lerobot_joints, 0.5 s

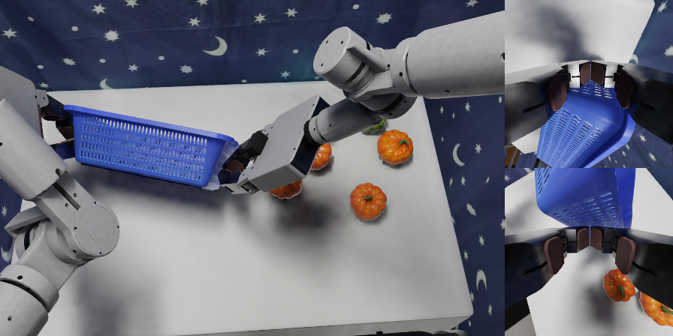R joints 29 103 113 84 -139 -21 102, 443 49 128, 14 54 -83, 87 -46 -16, 14. L joints 27 109 59 90 -149 127 -69, 536 365 143, 26 -18 -95, 97 9 24, 13. Camera 66 21 1018, 40 -3 -92, -7 -100 0
{"right_j1.pos": 29.3, "right_j2.pos": 102.9, "right_j3.pos": 113.3, "right_j4.pos": 84.0, "right_j5.pos": -138.7, "right_j6.pos": -20.5, "right_j7.pos": 101.5, "right_grip.pos": 14, "left_j1.pos": 27.3, "left_j2.pos": 109.4, "left_j3.pos": 59.1, "left_j4.pos": 90.5, "left_j5.pos": -149.0, "left_j6.pos": 126.9, "left_j7.pos": -68.7, "left_grip.pos": 13}

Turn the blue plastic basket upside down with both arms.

{"right_j1.pos": 29.5, "right_j2.pos": 102.0, "right_j3.pos": 113.7, "right_j4.pos": 85.3, "right_j5.pos": -138.8, "right_j6.pos": -20.0, "right_j7.pos": 100.0, "right_grip.pos": 13, "left_j1.pos": 26.7, "left_j2.pos": 108.1, "left_j3.pos": 58.4, "left_j4.pos": 89.0, "left_j5.pos": -149.9, "left_j6.pos": 127.3, "left_j7.pos": -67.9, "left_grip.pos": 13}
